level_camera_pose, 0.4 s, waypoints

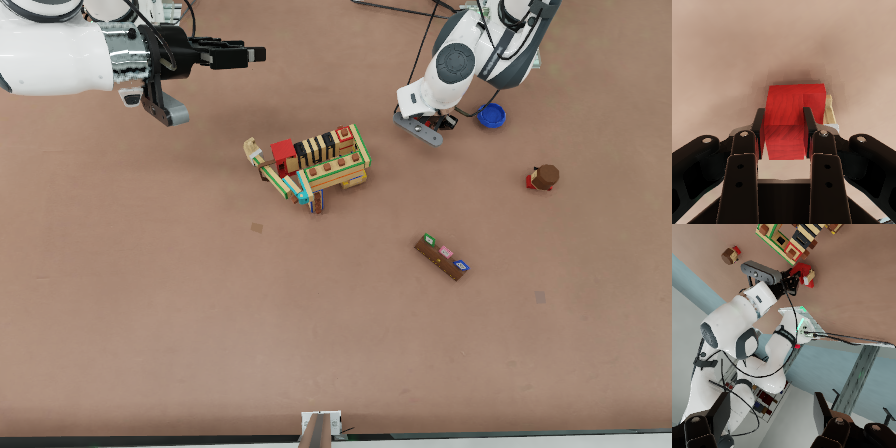R -130 610 506, 80 44 41, -60 51 61, 71. L 246 998 617, 6 96 26, -85 -9 52, 32. Camera 1050, 1 95 32, 100 -2 0
R468652377580544541440551561071 L561750404506596526415491552032

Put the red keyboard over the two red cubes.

R468653377580544541440551562070 L560738404505597523416492553000
